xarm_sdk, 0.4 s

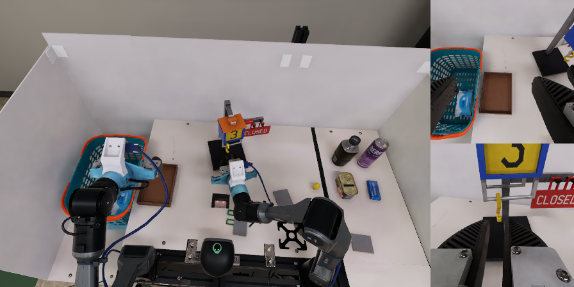R 355 8 137, 94 24 -24, 24 -97 -1, 18. L 217 288 328, 78 -1 -63, 0 -100 3, 97. Camera -142 44 952, 57 2 -82, 6 -100 1
right.set_servo_cartesian([355.2, 8.3, 136.8, -177.1, -76.3, 11.0])
right.set_gripper_position(155)
left.set_servo_cartesian([216.6, 288.3, 327.8, 177.6, -51.1, 2.0])
left.set_gripper_position(850)

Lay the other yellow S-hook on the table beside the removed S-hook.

right.set_servo_cartesian([369.5, 9.2, 137.1, -179.4, -77.1, 17.2])
right.set_gripper_position(151)
left.set_servo_cartesian([216.7, 288.1, 327.9, 177.6, -51.1, 2.0])
